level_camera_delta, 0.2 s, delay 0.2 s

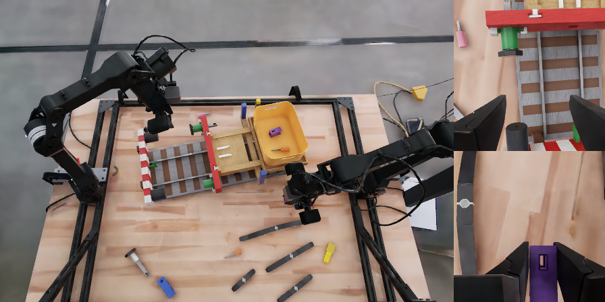R 179 940 273, -47 88 -2, -22 -10 97, 18. L -188 801 489, 30 95 -5, 15 -10 -98, 50. Camera 1017, -1 90 43, 100 1 0

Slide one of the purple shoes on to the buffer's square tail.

R523440492499495490482 L500500500500500500501
